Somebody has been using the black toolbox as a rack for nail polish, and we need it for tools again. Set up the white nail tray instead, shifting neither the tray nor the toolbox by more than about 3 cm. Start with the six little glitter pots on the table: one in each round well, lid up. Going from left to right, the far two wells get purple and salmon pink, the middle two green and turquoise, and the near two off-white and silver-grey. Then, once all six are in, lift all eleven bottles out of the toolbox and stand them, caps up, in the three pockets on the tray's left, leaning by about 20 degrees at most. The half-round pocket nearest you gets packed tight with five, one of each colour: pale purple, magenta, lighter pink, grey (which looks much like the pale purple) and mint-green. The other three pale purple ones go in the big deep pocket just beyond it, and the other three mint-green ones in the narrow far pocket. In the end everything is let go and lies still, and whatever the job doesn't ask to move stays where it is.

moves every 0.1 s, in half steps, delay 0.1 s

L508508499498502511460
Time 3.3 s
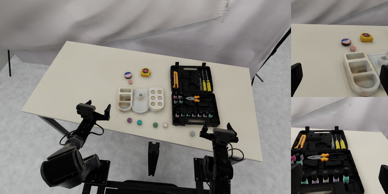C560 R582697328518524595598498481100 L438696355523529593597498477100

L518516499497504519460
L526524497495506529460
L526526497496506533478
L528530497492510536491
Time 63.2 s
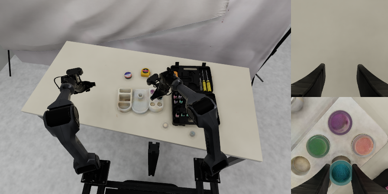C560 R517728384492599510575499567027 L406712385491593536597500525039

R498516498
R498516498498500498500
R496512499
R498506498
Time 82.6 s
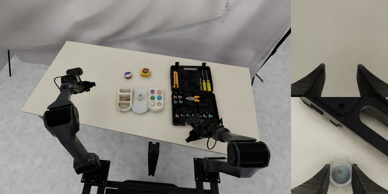C560 R563741329484595528585499553026 L406712385491593536597500525039

hold
R500500500500500500506
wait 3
R498474500
R498448500
R488418510498500498500
R481402518495500497500
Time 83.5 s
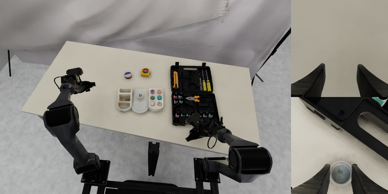C560 R562734330484595528585499553026 L406712385491593536597500525039

R471412530493502495500
R464428535493502495500
R453448545495502497500
R448466548495502495500
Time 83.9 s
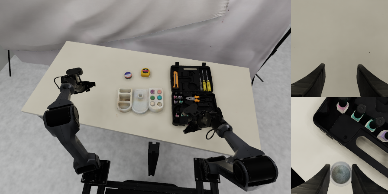C560 R555721336485596524585500553026 L406712385491593536597500525039

R445484553493502495500
R445492555493502495500
R443498557493502497500
R441500557495500497500
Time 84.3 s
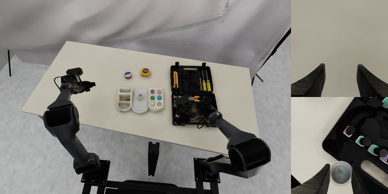C560 R546719345488597520584500554026 L406712385491593536597500525039

R441502557495500495500
R441504557495500495500
R441504557495500495500
R441502557495502497500
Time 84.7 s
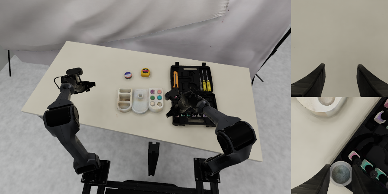C560 R535720355490598517584499554026 L406712385491593536597500525039

R441504557495502497500
R443504557495500497500
R462504537
R467504532
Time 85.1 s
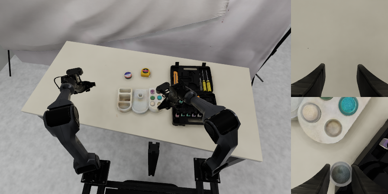C560 R526721364491599514584500554026 L406712385491593536597500525039

R471506530497500496500
R469506532
R476504525
R483508517
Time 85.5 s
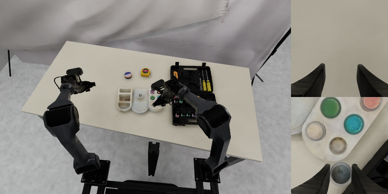C560 R521722369492599513584500554026 L406712385491593536597500525039

R488510514
R490512512
R490512512
R490510514
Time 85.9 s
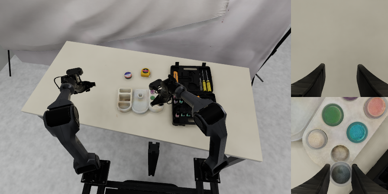C560 R519725370493599512584500554026 L406712385491593536597500525039

R488508514
R489508516502500500500
R490504514
R494500511
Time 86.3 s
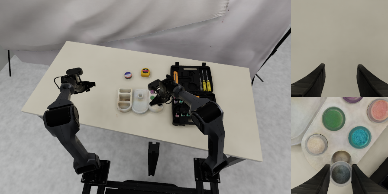C560 R517727371493599511584500554026 L406712385491593536597500525039

R497498507
R499496504
R499496504
R499496504
R499496504
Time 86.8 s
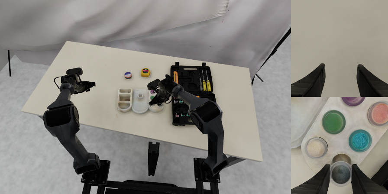C560 R517727372493599511584499554026 L406712385491593536597500525039

R498498502
R498498502
hold
R498504502
R498510502498500500500
R498514502
R499516504
R497516505498500498500
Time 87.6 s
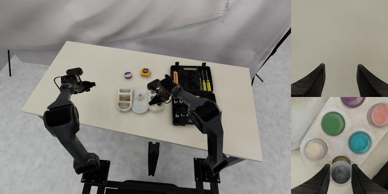C560 R517728372494599511584499554026 L406712385491593536597500525039

R497516505
R497518505498500498500
R498512502
R498508502
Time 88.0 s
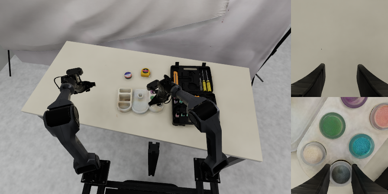C560 R517731373495599510584499554026 L406712385491593536597500525039

hold
hold
hold
R500502500500500500514
R500502500500500500508
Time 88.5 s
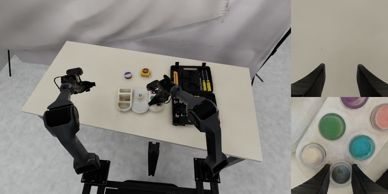C560 R517731373495599510584499554031 L406712385491593536597500525039

R500498500
R500494500
R500488500502500502500
R500480500
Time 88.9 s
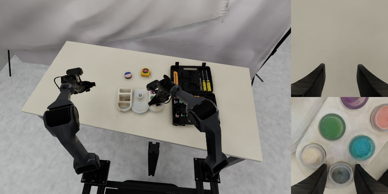C560 R517731373495599510584499554035 L406712385491593536597500525039

R513466496505500503500
R525452493505500503500
R553454488507498503491
R576466482507498503491
R587480478507498503495
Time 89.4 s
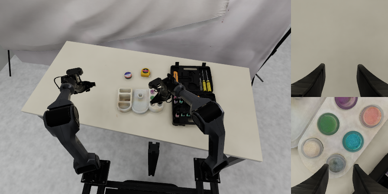C560 R522724372493599514584498555027 L406712385491593536597500525039

R588484480509496506500
R586488482511496506500
R584488481512496508500
R584490481512496508500
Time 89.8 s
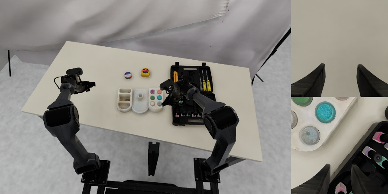C560 R537723369491598519583497556026 L406712385491593536597500525039

R584492481512496510500
R584492481514496510500
R582492481514496508500
R582492479514496508500
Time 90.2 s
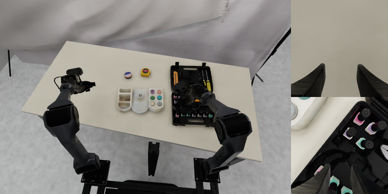C560 R551722367486596525581497558026 L406712385491593536597500525039

R582492479514496508500
R582494479514496510500
R580494479514496510500
R580494479514494508500
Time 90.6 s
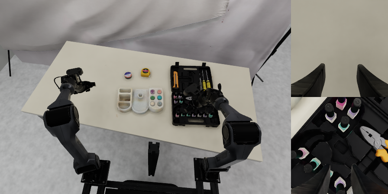C560 R565721364481593531580496559026 L406712385491593536597500525039

R580492479514494508500
R580494479514496508500
R575496476512496508500
R547498479507496507500
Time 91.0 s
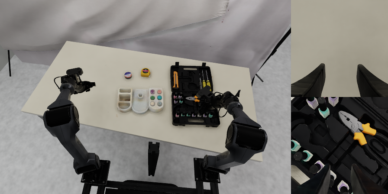C560 R580720363479590538580493560026 L406712385491593536597500525039

R537500479503496508500
R535504479503496508500
R537506479503498508500
R525508483501498508500
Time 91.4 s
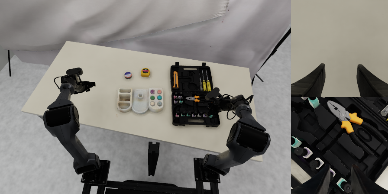C560 R588720361478588541579491561026 L406712385491593536597500525039

R516514485499498508500
R508518486499498508500
R506518489499498508500
R504518487499500508500
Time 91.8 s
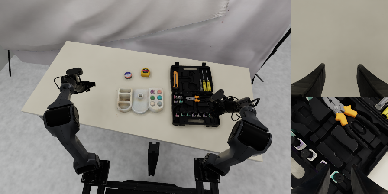C560 R592721360476588542578491562026 L406712385491593536597500525039

R504518487499500508500
R504518487499500506500
R502518489499500506500
R500514490499500506500
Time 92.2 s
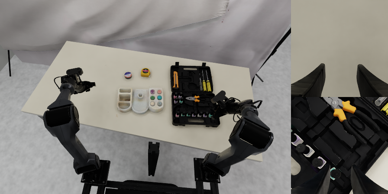C560 R594723359475587542577492563026 L406712385491593536597500525039

R496510491499502506500
R494506491499502506500
R492506491499502506500
R493506493499502506500
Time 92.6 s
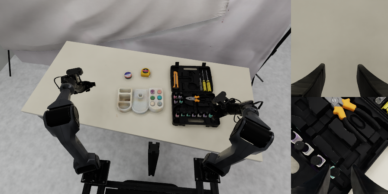C560 R594724359475587543577492563026 L406712385491593536597500525039

R493506493497502505500
R493504493
R495502495
R495502497
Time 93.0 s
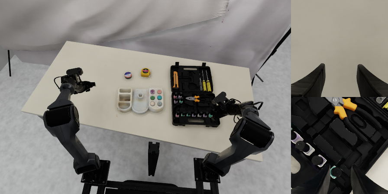C560 R594724359474587542578493562026 L406712385491593536597500525039

R497502496
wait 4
R500500498495500505500
R500500498490500510500
R502498498486500515500
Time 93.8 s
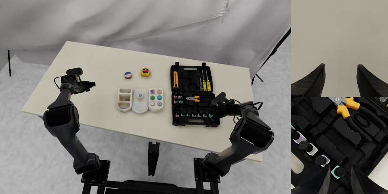C560 R592725357471587539578498562026 L406712385491593536597500525039

R504494501484500515500
R507500503488500510500
R505508503493500505500
R507514503
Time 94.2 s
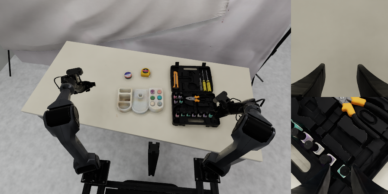C560 R592726357464588532579510561026 L406712385491593536597500525039

R507514505
R507510507
R508510509
R505514507
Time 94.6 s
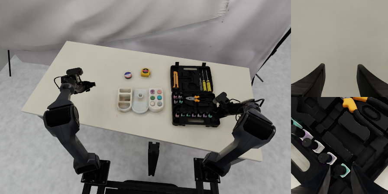C560 R592728356463588531578511562026 L406712385491593536597500525039

R505512507
R505508505
R505502507
R505500505
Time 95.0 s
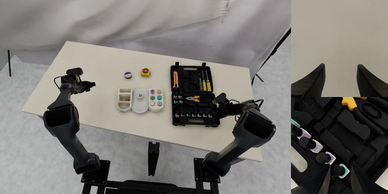C560 R592730357463588531578511562026 L406712385491593536597500525039

R505500505
R505500505
R505500505502500498481
R503500504502500500481
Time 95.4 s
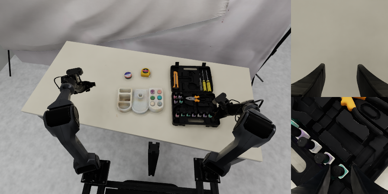C560 R593730357464588532578510562015 L406712385491593536597500525039

R500500502500500500492
R502500502500500500494
R502500502500500500494
R500500502500500500494
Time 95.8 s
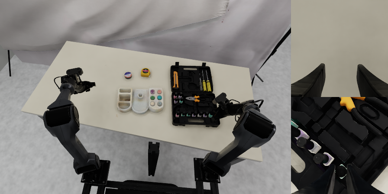C560 R593730357464588532578510562014 L406712385491593536597500525039

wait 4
R500490500502500498490
R500482498505500495490
R497458496513500492490
R495436493518500487490
R492412491514500489490
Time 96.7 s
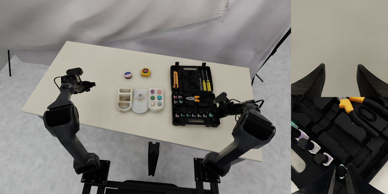C560 R593725357467587536579504562014 L406712385491593536597500525039

R491398494509500494490
R479386498504498499490
R472378501
R454404506502496502490
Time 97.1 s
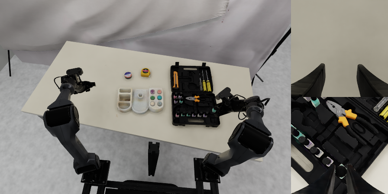C560 R592709358469586541579499561014 L406712385491593536597500525039

R439432509
R425464514
R420480519502496502490
R419488523
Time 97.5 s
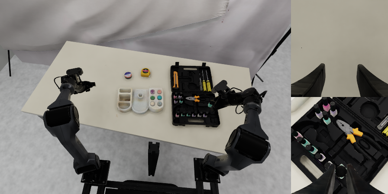C560 R580702360466586539577502563014 L406712385491593536597500525039

R421492525
R419494525506500499490
R419494523
R420496521506500501490
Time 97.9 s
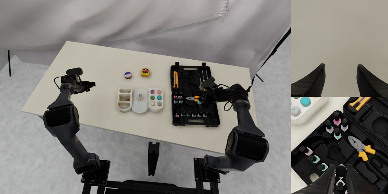C560 R567702365465585540576501565014 L406712385491593536597500525039

R421496523
R421498523
R421500525504500501490
R422498529
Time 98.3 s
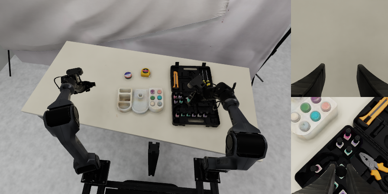C560 R553702368464584540576502565014 L406712385491593536597500525039

R423494532506500501490
R423494532506500501490
R423494532506500501490
R423494532508500501490
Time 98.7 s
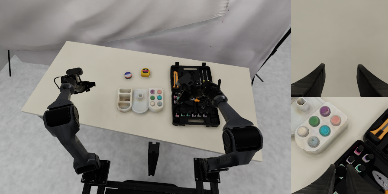C560 R540703373463584540575502566014 L406712385491593536597500525039

R421492533508500501490
R421490533508500501490
R421490533508500501490
R421490533508500501490
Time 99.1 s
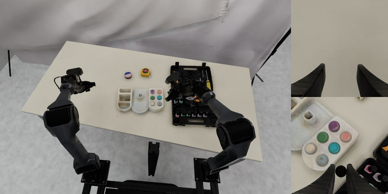C560 R527704377463583541575501566014 L406712385491593536597500525039

R419490533509498502490
R419490533509498502490
R418490531509498502490
R418488531507500503490
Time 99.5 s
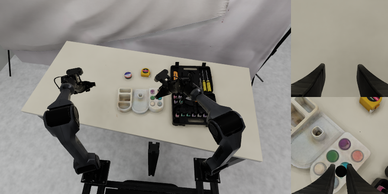C560 R513705381461582542574501567014 L406712385491593536597500525039

R418488531509500502490
R418488531509498502490
R418488531509498502490
R418486531507498503490
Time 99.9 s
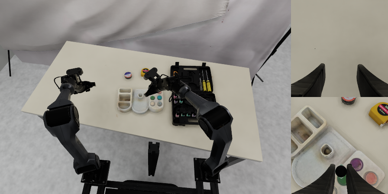C560 R500706386460581543574501567014 L406712385491593536597500525039

R418488529507498503490
R418488527
R419490525
R419490525
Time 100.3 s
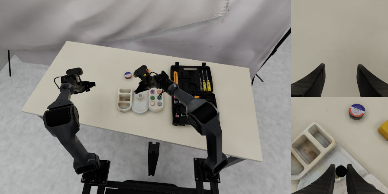C560 R486707391459580544573500568014 L406712385491593536597500525039

R421488523504498501490
R448488514
R454492513
R456494514
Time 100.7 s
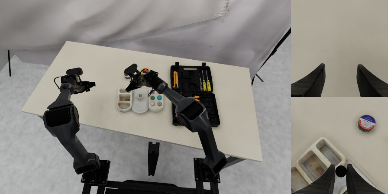C560 R476708394459580544573501568014 L406712385491593536597500525039

R454496515
R469494508
R480498504506498501490
R489502504506500501490
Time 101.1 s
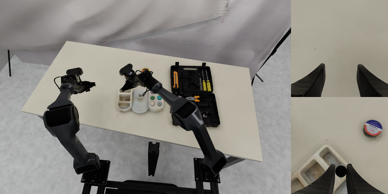C560 R470711396459580543573501568014 L406712385491593536597500525039

R489502504506500501490
R490506502
R490506502
R490504502506498501490
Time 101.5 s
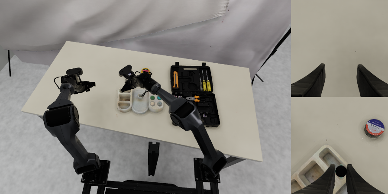C560 R469714396459580544573500568014 L406712385491593536597500525039

R490504502506498501490
R492502501506498501490
R494498501
R494492501
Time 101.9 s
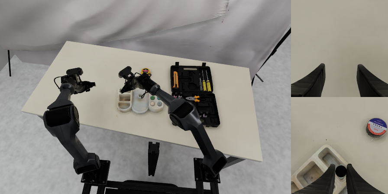C560 R468716397459580544573500568014 L406712385491593536597500525039

R494488501
R496486501
R496484501
R496484501
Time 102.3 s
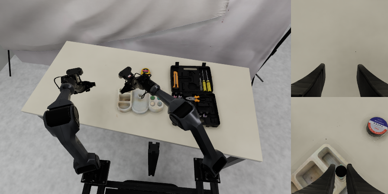C560 R468717397459580544573500568014 L406712385491593536597500525039

R496484501
R498486498
R498488498
R500490500
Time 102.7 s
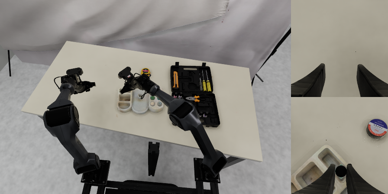C560 R468716397459579545572498569014 L406712385491593536597500525039

R500492502
R500496500
hold
hold
